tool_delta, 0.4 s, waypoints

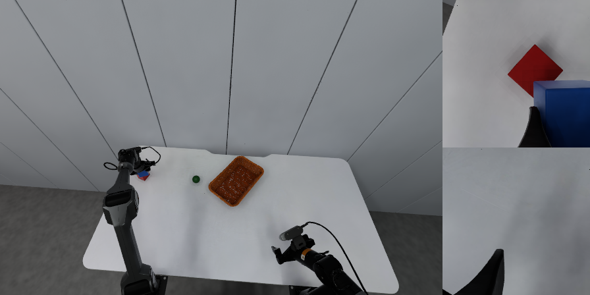R 272 853 213, -23 83 51, 91 1 41, 98. L -401 897 579, -9 95 29, 95 0 32, 48. Camera 1004, 1 77 64, 100 -2 0

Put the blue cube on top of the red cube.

R500500500500500500502 L513496504500500500456
